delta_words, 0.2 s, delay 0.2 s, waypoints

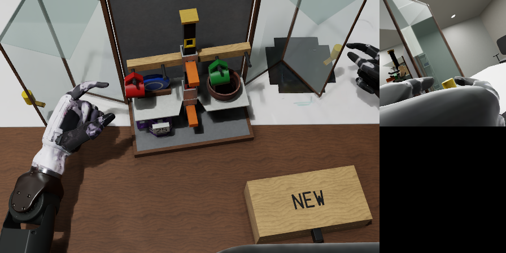R 304 709 535, -80 -42 42, 23 44 87, 28, tips -27 90 163, -28 143 171, -36 102 114, -47 103 106, -63 105 95. L -143 685 405, 89 -43 14, -23 -17 96, 49, tips 15 100 155, 13 169 153, 27 113 100, 43 111 100, 65 111 101. Camera 858, 0 89 46, 100 0 0

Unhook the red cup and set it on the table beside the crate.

R left 1 down 1 tipaway 0 open 6t500500500i500499500 L right 12 away 10 tipaway 0 open 6t500501500
